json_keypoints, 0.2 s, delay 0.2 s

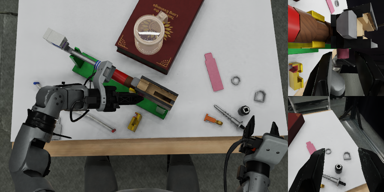R 187 -284 212, 88 -33 -34, -35 -94 0, 44. L 272 2 137, 5 -90 -43, -25 -43 87, 29. Camera 125 -11 952, 18 -1 -98, -4 -100 0
{"right": {"points": [81.5, -245.2, 252.4, 198.5, -254.6, 211.9, 176.3, -314.4, 211.9]}, "left": {"points": [265.4, 109.6, 188.9, 265.3, -9.1, 158.4, 277.9, 12.2, 115.7]}}

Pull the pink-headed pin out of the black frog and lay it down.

{"right": {"points": [81.5, -245.2, 252.4, 198.7, -254.3, 211.9, 176.3, -314.7, 211.9]}, "left": {"points": [265.4, 107.8, 187.0, 269.3, -4.2, 142.7, 274.4, 4.6, 125.5]}}
